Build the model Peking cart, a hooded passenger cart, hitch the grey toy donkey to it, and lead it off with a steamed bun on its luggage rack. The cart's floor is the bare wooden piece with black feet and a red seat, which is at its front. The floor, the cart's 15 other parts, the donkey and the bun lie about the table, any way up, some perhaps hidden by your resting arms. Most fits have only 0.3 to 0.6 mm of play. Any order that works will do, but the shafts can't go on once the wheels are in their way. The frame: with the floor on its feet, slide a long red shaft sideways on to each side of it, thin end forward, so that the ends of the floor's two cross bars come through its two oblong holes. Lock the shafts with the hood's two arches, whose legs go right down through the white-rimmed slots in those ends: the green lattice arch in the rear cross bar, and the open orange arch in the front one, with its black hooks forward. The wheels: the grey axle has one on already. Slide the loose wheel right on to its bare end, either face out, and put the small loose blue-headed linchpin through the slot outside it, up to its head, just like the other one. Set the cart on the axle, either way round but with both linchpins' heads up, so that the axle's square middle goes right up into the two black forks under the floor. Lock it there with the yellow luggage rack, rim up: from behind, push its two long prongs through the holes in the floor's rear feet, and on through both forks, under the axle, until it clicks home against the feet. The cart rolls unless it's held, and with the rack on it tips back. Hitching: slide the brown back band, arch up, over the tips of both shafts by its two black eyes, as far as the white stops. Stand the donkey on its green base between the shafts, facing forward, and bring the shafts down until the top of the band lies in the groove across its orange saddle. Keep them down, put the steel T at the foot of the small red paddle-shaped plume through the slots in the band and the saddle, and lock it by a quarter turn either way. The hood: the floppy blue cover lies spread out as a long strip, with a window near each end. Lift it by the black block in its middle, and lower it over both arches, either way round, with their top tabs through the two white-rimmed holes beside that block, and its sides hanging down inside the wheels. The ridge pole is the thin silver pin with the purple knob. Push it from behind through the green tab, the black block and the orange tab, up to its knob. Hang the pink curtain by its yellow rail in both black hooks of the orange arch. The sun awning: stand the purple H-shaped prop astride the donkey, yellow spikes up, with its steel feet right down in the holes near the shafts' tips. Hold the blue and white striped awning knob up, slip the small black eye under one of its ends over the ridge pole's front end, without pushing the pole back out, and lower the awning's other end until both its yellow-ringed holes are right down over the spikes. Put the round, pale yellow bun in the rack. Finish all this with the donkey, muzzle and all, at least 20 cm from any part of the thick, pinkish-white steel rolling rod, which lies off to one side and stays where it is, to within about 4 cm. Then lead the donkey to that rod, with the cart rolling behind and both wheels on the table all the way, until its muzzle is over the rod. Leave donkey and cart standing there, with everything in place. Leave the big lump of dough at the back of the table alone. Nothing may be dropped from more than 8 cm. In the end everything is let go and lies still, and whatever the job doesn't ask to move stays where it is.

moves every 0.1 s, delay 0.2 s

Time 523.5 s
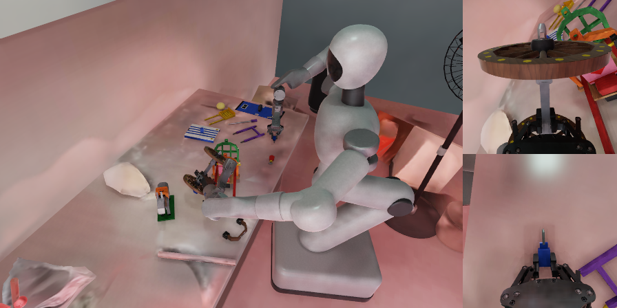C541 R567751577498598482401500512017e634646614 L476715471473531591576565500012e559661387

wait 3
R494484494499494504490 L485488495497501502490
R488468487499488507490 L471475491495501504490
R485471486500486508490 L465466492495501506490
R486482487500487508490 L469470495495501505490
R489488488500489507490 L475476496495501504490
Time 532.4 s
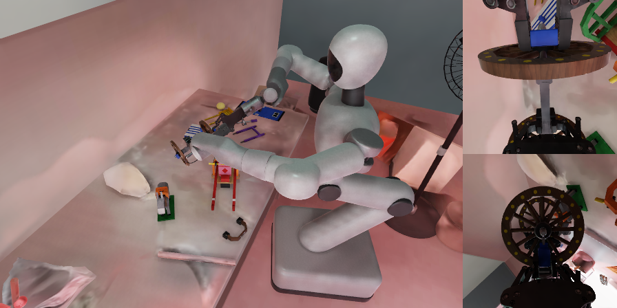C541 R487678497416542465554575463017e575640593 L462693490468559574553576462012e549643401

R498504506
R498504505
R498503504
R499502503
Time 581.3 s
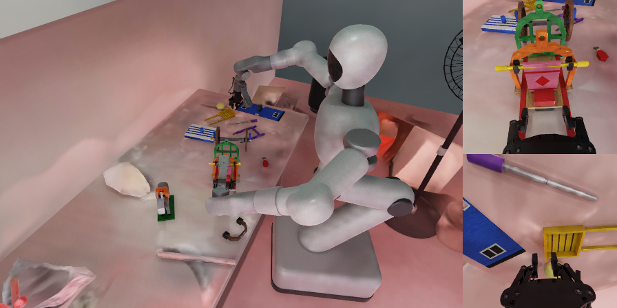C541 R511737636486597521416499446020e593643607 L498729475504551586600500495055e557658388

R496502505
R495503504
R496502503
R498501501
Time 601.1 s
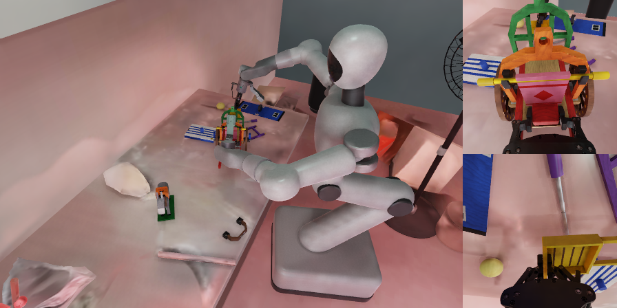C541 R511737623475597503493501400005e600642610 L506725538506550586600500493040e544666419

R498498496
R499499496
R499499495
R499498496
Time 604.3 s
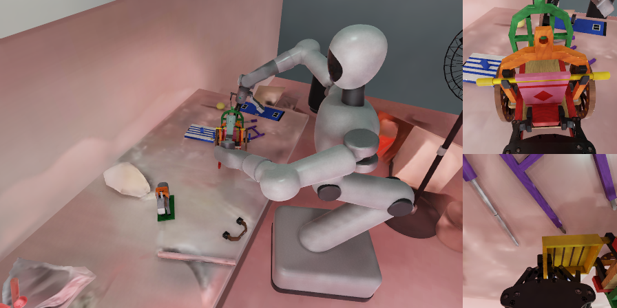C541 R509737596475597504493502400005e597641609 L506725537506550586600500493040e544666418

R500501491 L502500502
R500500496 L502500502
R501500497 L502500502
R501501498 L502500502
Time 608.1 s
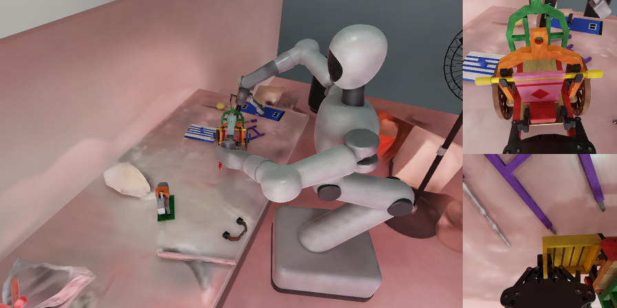C541 R509737592475597502494501400005e596641608 L507723534507551586600499492048e544664415

R500500502 L494482494
L494488499
L496492501
L496492501
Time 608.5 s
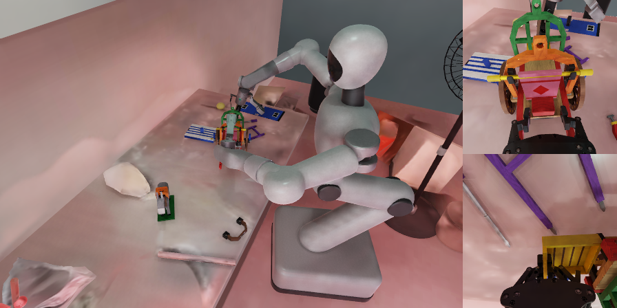C541 R509737592475597502494501400005e596641608 L507720531507551586600499492048e545662412

L497495501
L497495501
L496495501
L496495501
L497495501
L497495501
L497495501
L496495501
L496495501
L497497500
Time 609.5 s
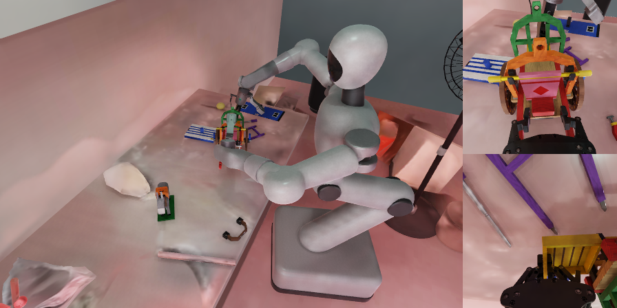C541 R508737592475597503494501400005e596641608 L506719531507551586600500492048e545662412

L497497500
L497497500
L497497500
L497497500
L498498500
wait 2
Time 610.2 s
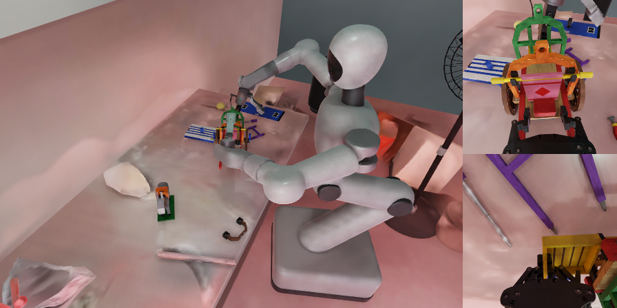C541 R508737592475597503494501400005e596641608 L506718531506551586600500493048e545661412

hold
L501502485496501503473
L503505470492503505473
L504507463490504505482
L503505478494502503500
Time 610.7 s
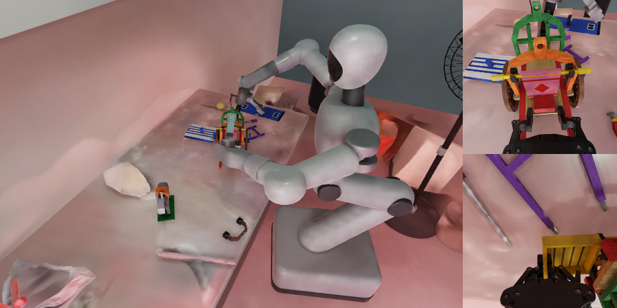C541 R508737592475597503494501400005e596641608 L506719526506555583600503491025e546659409

L503505478494502503500
L505508470492503504500
L504507463491503505500e510495480
L503505478494502503500e507500487
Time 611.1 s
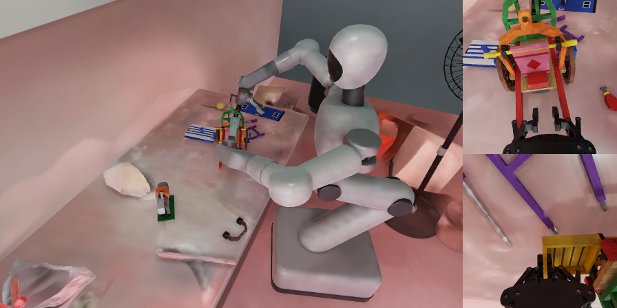C541 R508737592475597503494501400005e596641608 L507721514505564577599508487022e548655403

L503504479495502502500
L506507470492504503500
L504507462490504504500
L503504478494503502500
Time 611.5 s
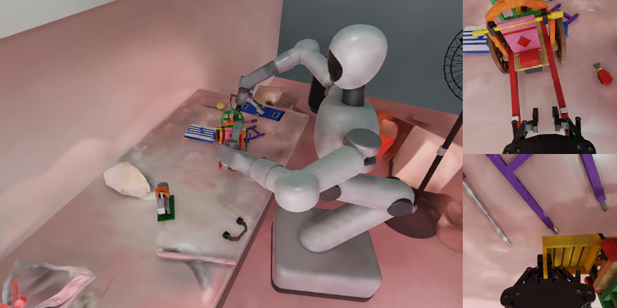C541 R508737592475597503494501400005e596641608 L508723503505571570598511481022e551653397

L503504478494503502500
L505507470492504504500
L504507463491504504500e512497483
L504505478495502502500e508502490
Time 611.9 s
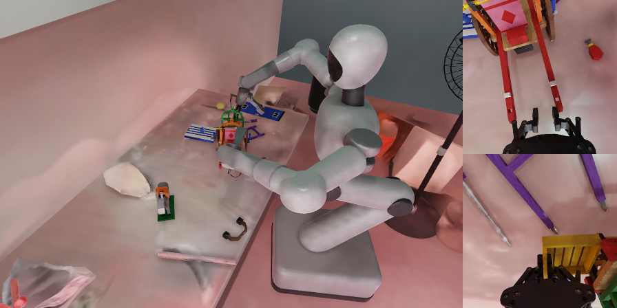C541 R508737592475597503494501400005e596641608 L509725492505578562596514475022e554650393

L503504480495502502500
L505507471492504503500
L504507463490505503500
L503504478494503502500
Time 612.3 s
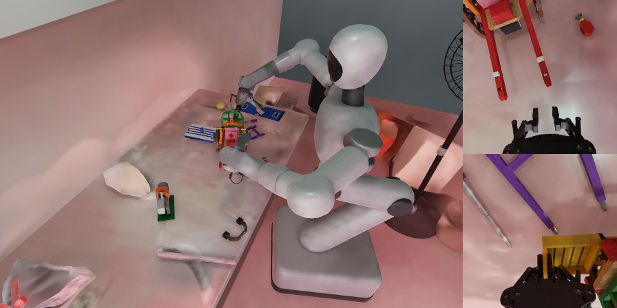C541 R508737592475597503494501400005e596641608 L510727480504584554594515469022e557648388

L503504479495503502500e508501492
L505506470492505503500
L505507464491505503500
L504504479495503501500
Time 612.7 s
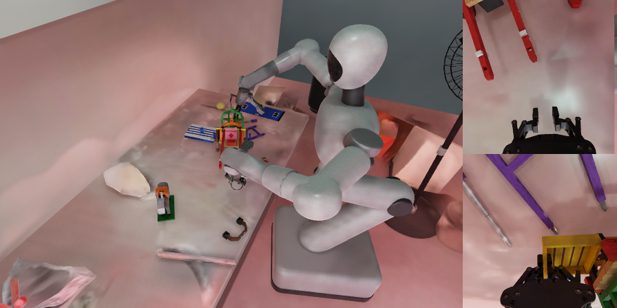C541 R508737592475597503494501400005e596641608 L511730469503590544591515462022e560647385

L504504478495503501500
L505506470492505502500
L505507463490505502500
L503504479494503501500
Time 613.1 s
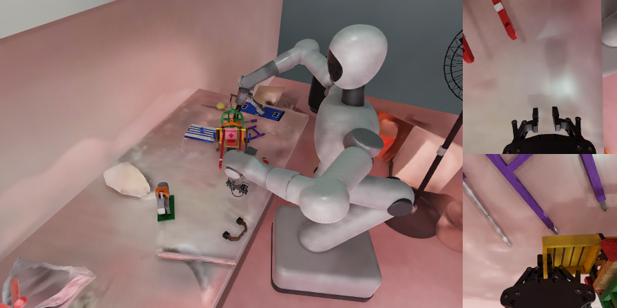C541 R508737592475597503494501400005e596641608 L512731458503594535589514456022e563646382

L503504479495503501500
L505506470492505502500
L506508463490505502500
L504504479495503501500
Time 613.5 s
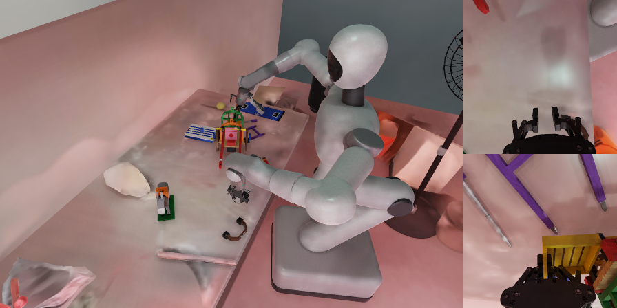C541 R508737592475597503494501400005e596641608 L513733446502597525585511449022e566644379

L504504478495503500500
L504506469492505501500
L505507467491505501500
L504505479494503500500
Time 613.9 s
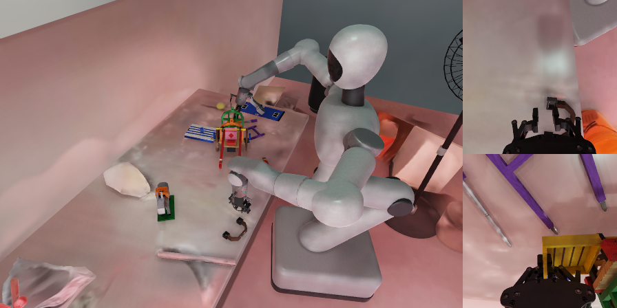C541 R508737592475597503494501400005e596641608 L514735435501599515582508443022e569644377

L504504483496503500500
L503504482495503501500
L504503483495503500500
L503503487497502500500
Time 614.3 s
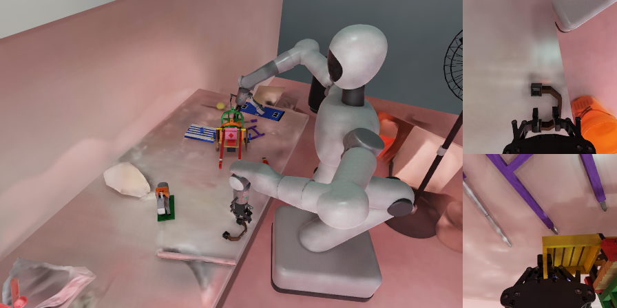C541 R508737592475597503494501400005e596641608 L515737426500600507579504439022e572643375

L502503489497502500500e501492500
L502502491e500491501
L501501493498502500500
L501502493498501500500
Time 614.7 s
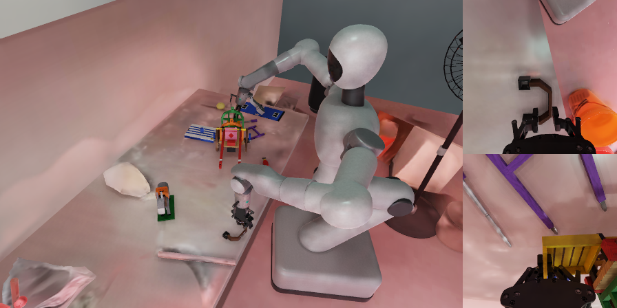C541 R508737592475597503494501400005e596641608 L516738421501600503578501437022e573642375

L501502493498501501500
L501502493
L502502495499501500500
L501501497
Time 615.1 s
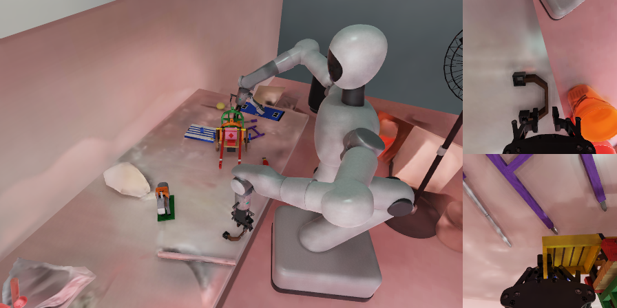C541 R508737592475597503494501400005e596641608 L516738419500600501577501436022e573641375

hold
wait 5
L501510500
L501518500
L502516500
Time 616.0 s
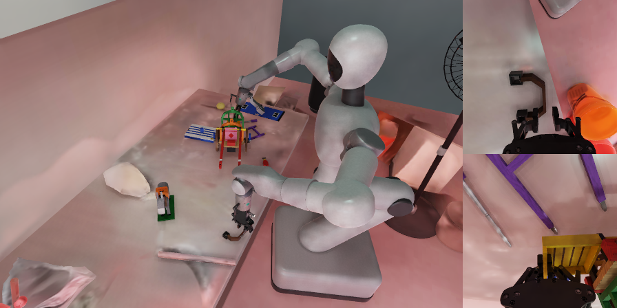C541 R508737592475597503494501400005e596641608 L516739418499600500576501435022e573641374

L501513500
L499512500
L500513500
L500511500
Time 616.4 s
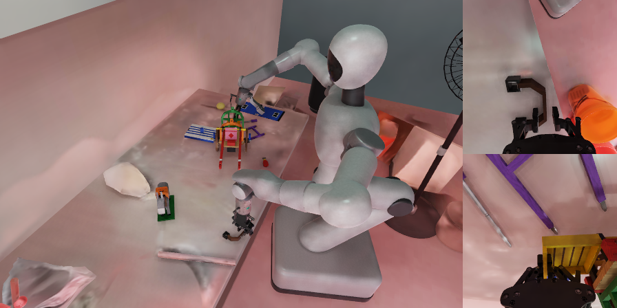C541 R508737592475597503494501400005e596641608 L516745418500600500576500435022e572643375

L501507500
L500506500
L499507500
L500506500
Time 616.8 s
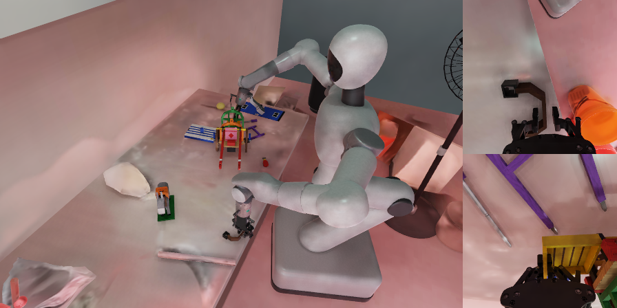C541 R508737592475597503494501400005e596641608 L517748418500600500576500435022e571644376

L500506500e499507500
L500507500e499508500
L500505500
L499502500
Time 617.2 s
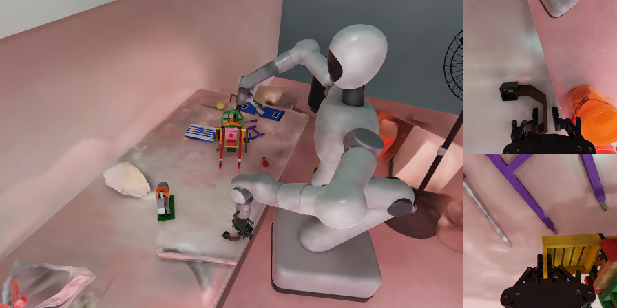C541 R508737592475597503494501400005e596641608 L517750418500600500576500435022e570645376

hold
L499500501500500500478
L499500501500500500478
L499500501500500500488
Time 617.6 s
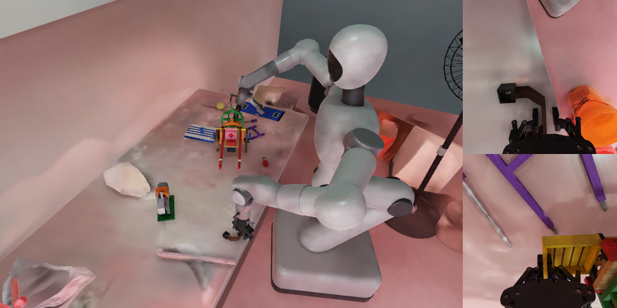C541 R508737592475597503494501400005e596641608 L517751418500600500576500435012e570646376

hold
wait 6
L499487508503494497496
L498474516506488494496
L493476519507485494496
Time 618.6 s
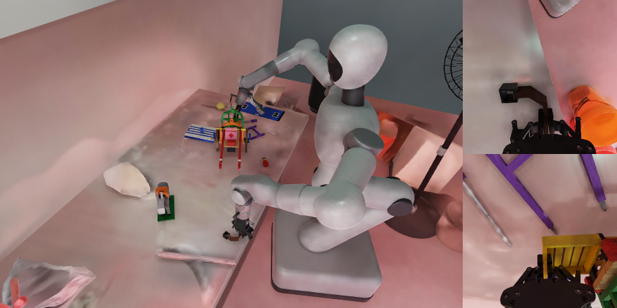C541 R508737592475597503494501400005e596641608 L518750419503600501579498438006e570645376

L493486519507485493496
L495493519507485492496
L495494519508485491496
L495494519507485491496
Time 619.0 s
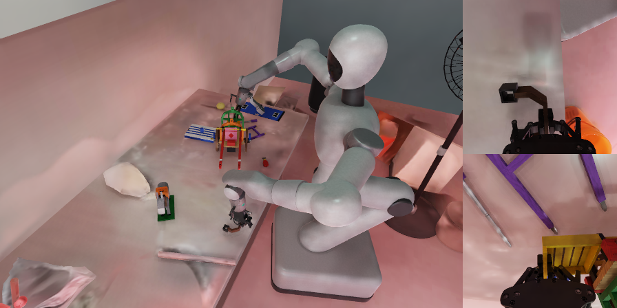C541 R508737592475597503494501400005e596641608 L516742428512598514590495457006e567645379

L495494519507485491496e488498511
L496494520507485490496e488497511
L494494516506485490496
L496495517506486490496
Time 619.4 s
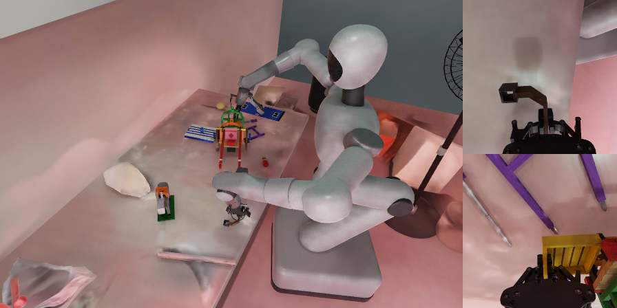C541 R509737592475597503494501400005e596641608 L514739437521593529596485477006e563646382

L496495518506486490496
L496494519507486489496
L496494519507486489496
L496495519506486489496
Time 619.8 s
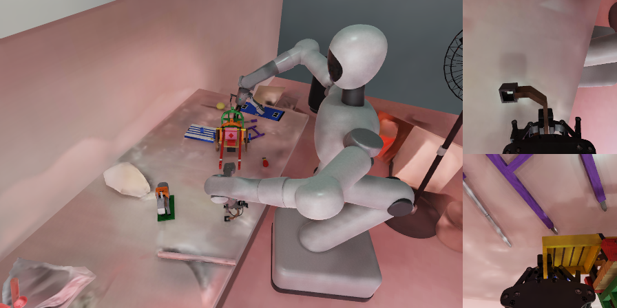C541 R509737592475597503494501400005e596641608 L513736445528586543596471495006e559648386

L497495519507487488496e492503509
L497495519507487488496e492503510
L496496516506487488496
L497495517507488487496
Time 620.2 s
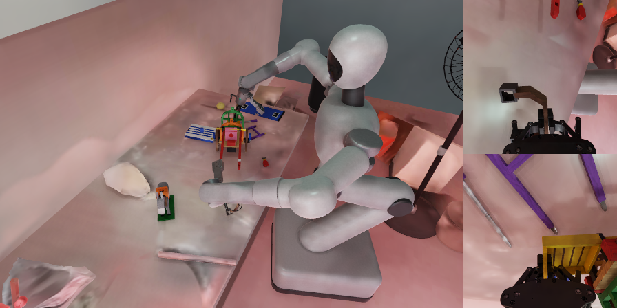C541 R509737592475597503494501400005e596641608 L511733453532575558589455510006e557651389

L497495518507488487496
L496495518507488487496
L496495518507488487496
L497495519507488487496
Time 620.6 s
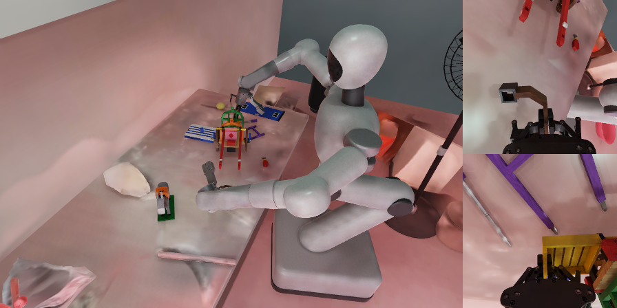C541 R509737592475597503494501400005e596641608 L509730461533562571576438519006e555654391

L497495519508489487496
L497495518508489487496
L497496518508489486496
L497496518508490486496
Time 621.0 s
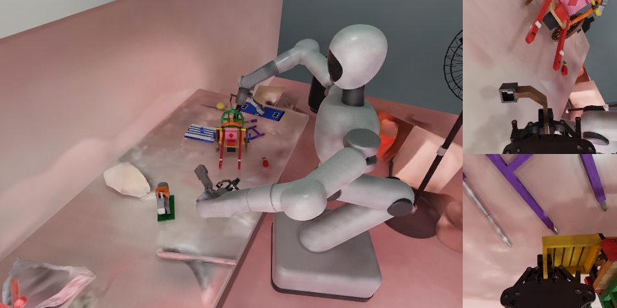C541 R509737592475597503494501400005e596641608 L508727469531547583558422522006e554659393

L497496518508490486496
L496495518509490487496
L497495517509491487496
L497496518509491486496
